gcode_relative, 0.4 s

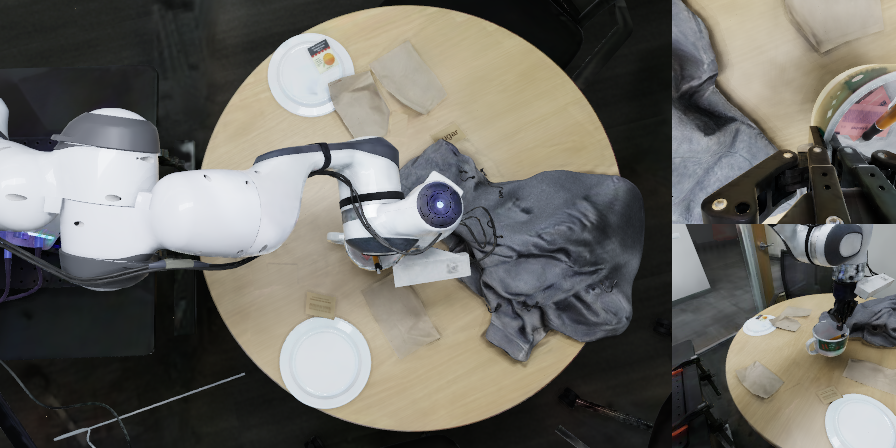R 688 -91 112, -5 -3 -100, -99 -11 5, 7. Camera 552 -211 1381, 0 12 -99, 100 -4 0

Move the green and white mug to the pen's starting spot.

G91 G1 X3.6 Y-0.9 Z-16.7 A-0.2 B0.0 C0.6 S0.1
